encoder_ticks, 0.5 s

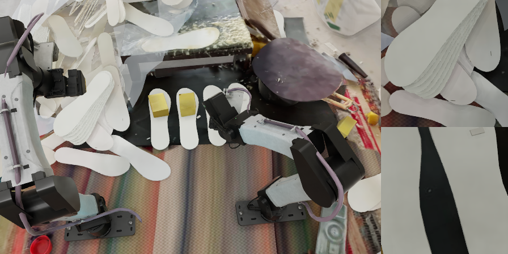R joints 31 76 35 -18 31 36, 293 -170 83, 64 -21 -74, -26 -97 6, 74. L joints 14 77 97 -83 7 10, 277 296 312, 46 -1 -89, 3 -100 2, 94. Camera -202 -1 893, 50 -4 -86, -9 -100 -1
2403,2910,2444,1838,2406,2460,74,2206,2926,3152,1101,2130,2166,94

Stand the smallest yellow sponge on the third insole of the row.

2238,2661,2273,1900,2380,2309,75,2206,2926,3152,1101,2130,2166,94
